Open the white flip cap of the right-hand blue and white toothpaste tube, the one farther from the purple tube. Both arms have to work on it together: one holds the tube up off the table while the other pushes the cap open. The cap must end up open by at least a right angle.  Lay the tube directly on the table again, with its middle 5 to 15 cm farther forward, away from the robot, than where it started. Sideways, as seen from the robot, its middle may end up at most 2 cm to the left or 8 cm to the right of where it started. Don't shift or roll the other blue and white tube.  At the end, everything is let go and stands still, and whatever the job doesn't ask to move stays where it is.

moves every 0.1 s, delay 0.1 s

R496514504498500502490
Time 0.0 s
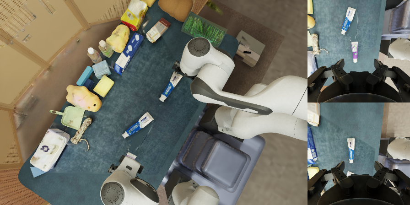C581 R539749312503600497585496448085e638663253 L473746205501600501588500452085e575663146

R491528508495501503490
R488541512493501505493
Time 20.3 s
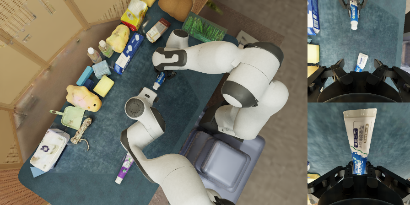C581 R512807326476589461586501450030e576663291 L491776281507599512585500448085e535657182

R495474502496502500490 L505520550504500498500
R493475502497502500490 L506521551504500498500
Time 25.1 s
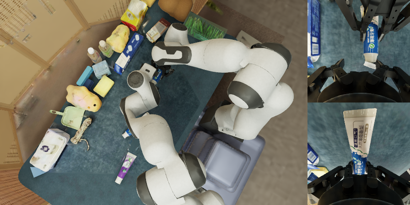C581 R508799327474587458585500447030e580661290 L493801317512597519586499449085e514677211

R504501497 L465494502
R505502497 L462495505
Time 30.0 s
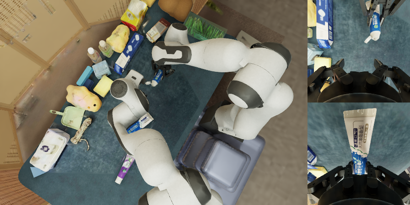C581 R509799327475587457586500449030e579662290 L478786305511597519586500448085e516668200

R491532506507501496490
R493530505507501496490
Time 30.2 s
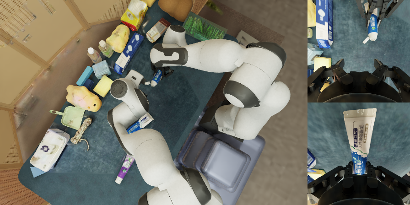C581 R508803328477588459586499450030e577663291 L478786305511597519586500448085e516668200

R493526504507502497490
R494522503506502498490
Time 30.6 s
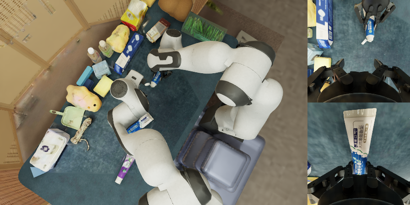C581 R507811328481591463587498450030e571666293 L478786305511597519586500448085e516668200

R494510502504502499490
R495509501503503500490
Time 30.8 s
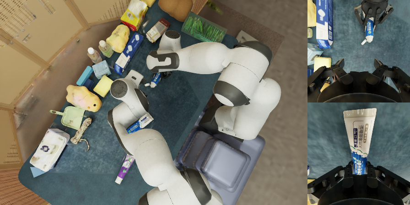C581 R507813329482592464587498451030e570667293 L478786305511597519586500448085e516668199

R495510501503503500490
R495511501503503500490
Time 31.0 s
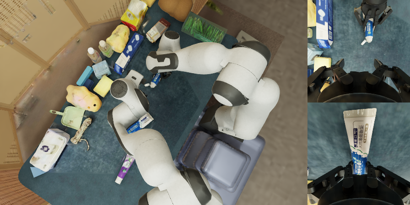C581 R507814329482592465587498451030e569667293 L478786305511597519586500448085e516668199

R496510501503502500490
R496507501503502501490
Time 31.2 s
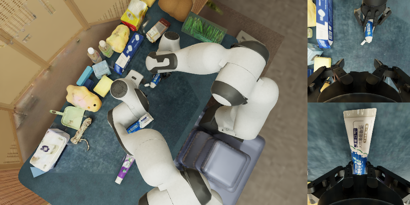C581 R507815329482592465587498450030e568668294 L478786305511597519586500448085e516668199

R496504502503502501490
R496503502503502501490
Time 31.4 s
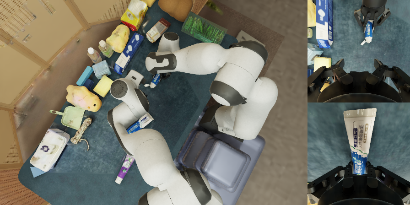C581 R507816329482592465586498450030e568668294 L478786305511597519586500448085e516668199

R497503502503501501490
R497503501
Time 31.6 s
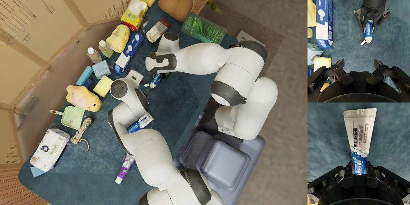C581 R507816329482592465586498450030e568668294 L478786305511597519586500448085e516668199

R497503501
R497503501
R497503501
R497503501
R498503500
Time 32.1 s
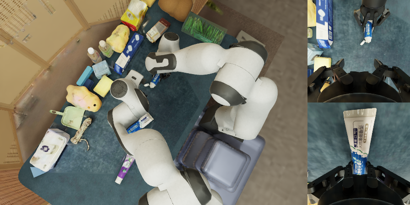C581 R506816329481592466586499449030e568668294 L478786305511597519586500448085e516668199

R499502500
hold
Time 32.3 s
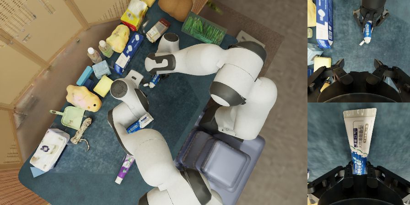C581 R506816329481593467586500449030e567669293 L478786305511597519586500448085e516668199

R502500500
R503500500
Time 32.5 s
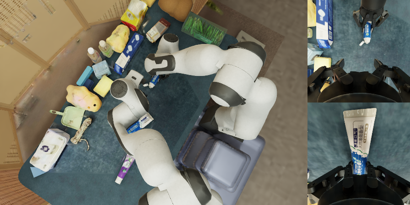C581 R505816329481593468586500449030e567669293 L478786305511597519586500448085e516668199

R503500500
R503500500
R503500500
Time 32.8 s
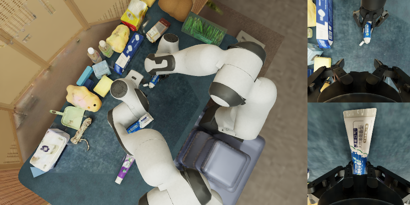C581 R505816329481593468586500449030e567669293 L478786305511597519586500448085e516668199

R503500500
R503500500
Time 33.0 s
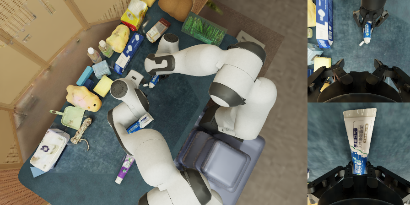C581 R505816329481593468586500449030e567669293 L478786305511597519586500448085e516668199

R503500500499500500532
R503500500499500500532
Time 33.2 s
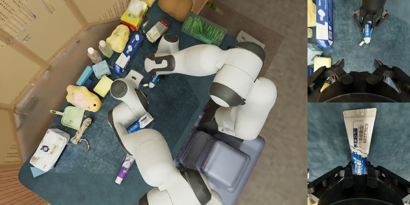C581 R505816329481593468586500449030e567669293 L478786305511597519586500448085e516668199

R503500499499500500532
R502500499499500500525
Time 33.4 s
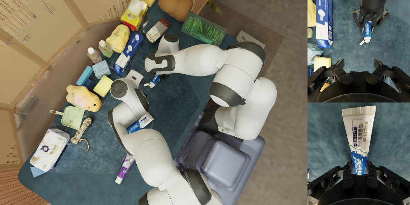C581 R506816329481593468586500449042e567669293 L478786305511597519586500448085e516668199

R501500499499500500516
R500499498499500500507
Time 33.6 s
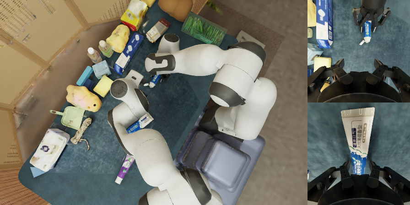C581 R506817329481593468586500449058e567669293 L478786305511597519586500448085e516668199

R500499498
R500499498
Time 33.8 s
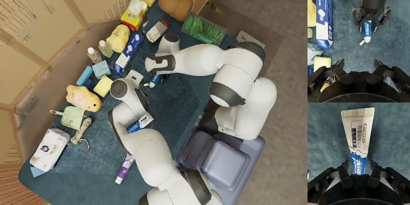C581 R506817329481593468586500449062e567669293 L478786305511597519586500448085e516668199

R500499498
R500499498
R499499498
R499499498
R499499498
R501489501
R503479504
R506458510
R510439514
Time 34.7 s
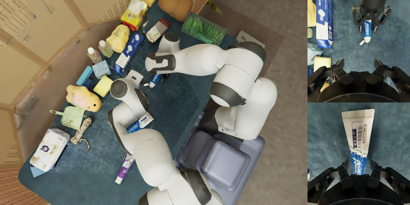C581 R506815330481593468586500449062e568668293 L478786305511597519586500448085e516668199

R512426516
R513421516
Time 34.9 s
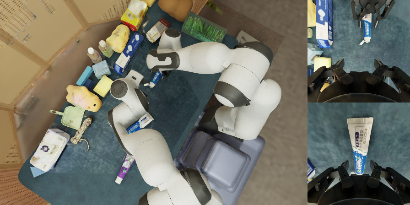C581 R507808333481593468587501450062e572665292 L478786305511597519586500448085e516668199

R512441508
R510464502
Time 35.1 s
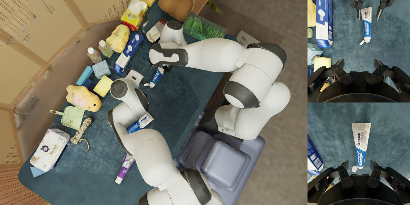C581 R508797336480593468587501450062e579662290 L478786305511597519586500448085e516668199

R509484497499502498500
R509496496499502497500
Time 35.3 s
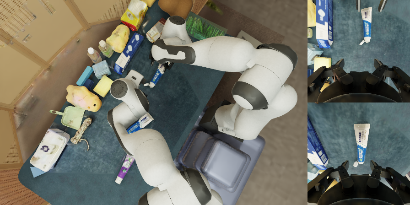C581 R508791337478592468586503450062e584660289 L478786305511597519586500448085e516668199

R509500497499501496500
R507499498500501497500
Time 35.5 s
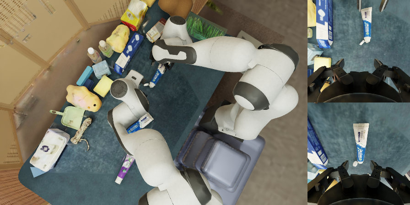C581 R509791337479592468586502450062e584660288 L478786305511597519586500448085e516668199

R506497499500501497500
R505497499500501497500
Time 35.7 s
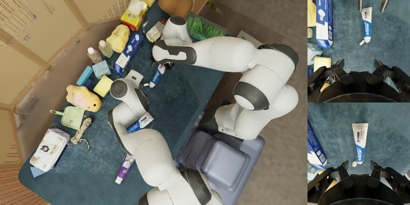C581 R509792336479592467586502450062e584660288 L478786305511597519586500448085e516668199

R505497500500502497500
R504496500500502497500
R504496500500502497500
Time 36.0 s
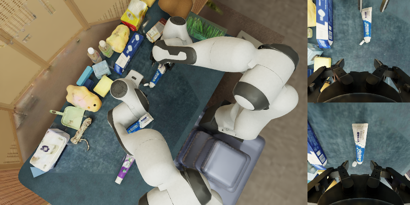C581 R509792336479592467586502450062e584660288 L478786305511597519586500448085e516668199

R504496500
R504496500
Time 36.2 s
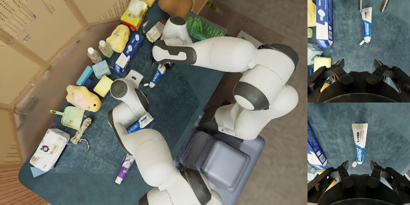C581 R509792336479592467586502450062e584660288 L478786305511597519586500448085e516668199

R504496500
R503496499
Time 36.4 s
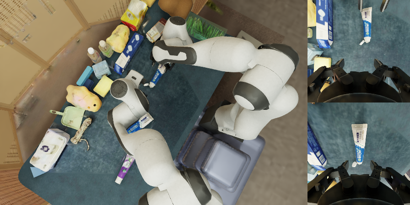C581 R510792337480593468586501449062e584660288 L478786305511597519586500448085e516668199

R502496499
R502497498
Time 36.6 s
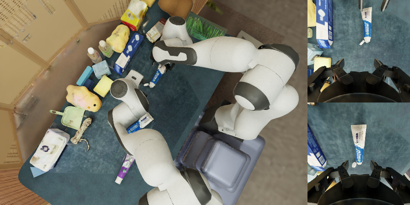C581 R510792337481593468586500449062e585659288 L478786305511597519586500448085e516668199

R502498498
R502499498
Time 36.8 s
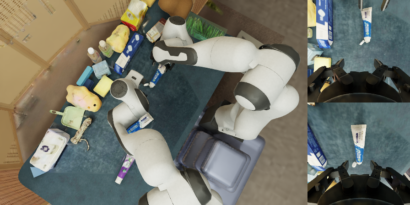C581 R510791337481593468586500448062e585659288 L478786305511597519586500448085e516668199

R502499498
R502499498
R501499499
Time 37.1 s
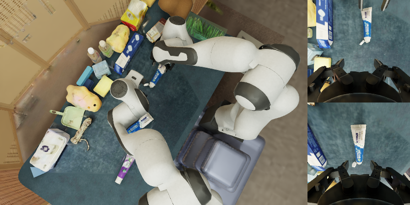C581 R510791337481593468586500448062e585659288 L478786305511597519586500448085e516668199

hold
hold
